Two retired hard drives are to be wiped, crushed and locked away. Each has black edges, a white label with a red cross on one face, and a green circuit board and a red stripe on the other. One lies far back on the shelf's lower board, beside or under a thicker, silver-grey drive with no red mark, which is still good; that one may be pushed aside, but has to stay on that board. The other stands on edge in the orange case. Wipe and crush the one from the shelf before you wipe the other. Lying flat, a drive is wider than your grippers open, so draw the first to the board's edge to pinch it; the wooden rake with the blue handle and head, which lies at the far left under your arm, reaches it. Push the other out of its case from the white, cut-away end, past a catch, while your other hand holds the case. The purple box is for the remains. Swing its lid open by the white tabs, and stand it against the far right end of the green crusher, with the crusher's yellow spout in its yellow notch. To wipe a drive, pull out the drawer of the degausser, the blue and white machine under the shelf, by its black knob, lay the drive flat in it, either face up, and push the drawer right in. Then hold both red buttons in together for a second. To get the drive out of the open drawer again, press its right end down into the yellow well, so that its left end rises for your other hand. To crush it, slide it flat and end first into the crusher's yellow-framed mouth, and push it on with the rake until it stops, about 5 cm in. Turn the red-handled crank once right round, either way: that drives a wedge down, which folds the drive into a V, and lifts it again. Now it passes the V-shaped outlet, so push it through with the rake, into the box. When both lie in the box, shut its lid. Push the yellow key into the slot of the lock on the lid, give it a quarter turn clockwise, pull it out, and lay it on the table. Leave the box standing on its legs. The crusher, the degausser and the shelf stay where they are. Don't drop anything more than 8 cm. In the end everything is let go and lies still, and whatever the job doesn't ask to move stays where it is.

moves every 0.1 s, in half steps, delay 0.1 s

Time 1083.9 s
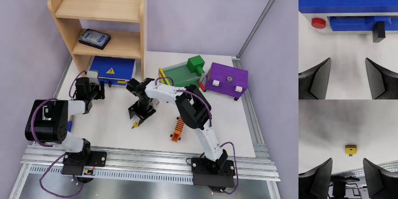C558 R487717346486598488573502432057 L434710394508549587599503489060

hold
hold
R498498502
R498498502
hold
R498498504
R498498504
R498498504
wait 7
R498504500500500500491
R498510498500500500491
R500514496500498500493
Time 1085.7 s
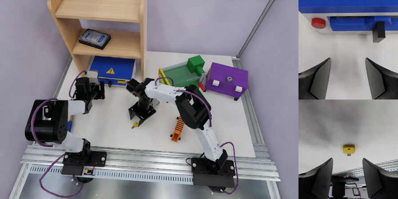C558 R487717345487598488573501432051 L434710394508549587599503489060

R500518496
R502524492
R505530490
R507536488
R509538487
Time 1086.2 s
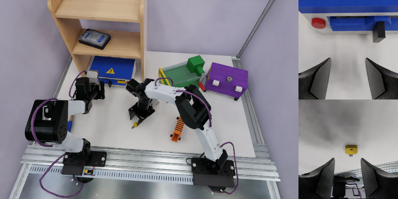C558 R486718346486598489574503432048 L434710394508549587599503489060

R507538490
R509534489
R509536489
R509536489
R509540489
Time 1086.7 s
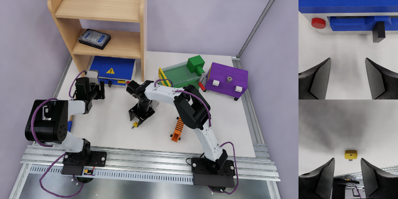C558 R486721345485598489574503432048 L434710394508549587599503489060

R509542489
R509536489
R509534489498498496495
R509536489498498496495
R509536489498498496460
